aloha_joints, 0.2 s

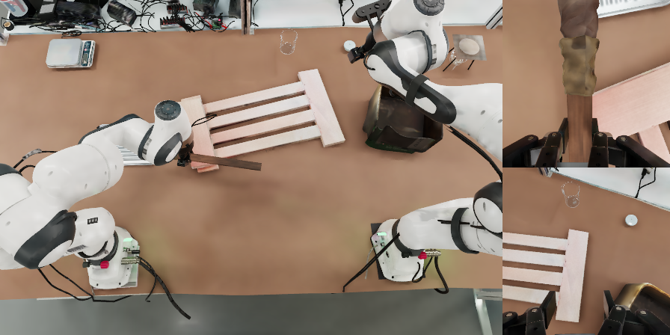R joints 12 -15 6 -125 1 129 -3, 530 -351 389, 31 8 -95, 36 -93 4, 61. L joints 15 -13 -61 -150 -16 142 -112, 305 235 131, 0 0 -100, 99 -17 0, 28. Camera -144 16 1294, 32 -1 -95, -3 -100 0
[0.256, -0.220, -1.072, -2.618, -0.285, 2.479, -1.962, 0.32, 0.213, -0.265, 0.106, -2.174, 0.017, 2.248, -0.050, 0.69]

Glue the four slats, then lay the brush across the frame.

[0.339, -0.123, -1.112, -2.516, -0.140, 2.445, -1.984, 0.00, 0.246, -0.302, 0.132, -2.261, 0.042, 2.356, -0.047, 0.69]
